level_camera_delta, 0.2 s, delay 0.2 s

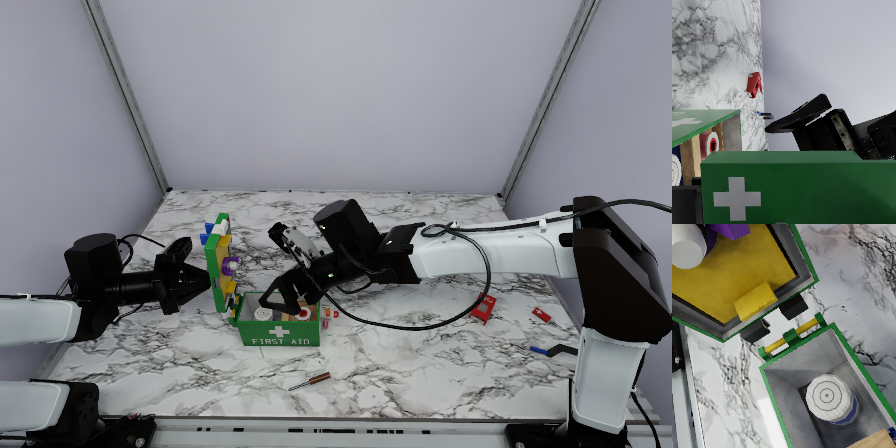R -96 481 381, -83 56 8, 35 41 84, 95. L -224 479 402, 96 11 26, 12 -99 -2, 5. Camera 643, 1 65 76, 100 -1 0

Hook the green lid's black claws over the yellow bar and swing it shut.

R500500500 L501505502498499501495
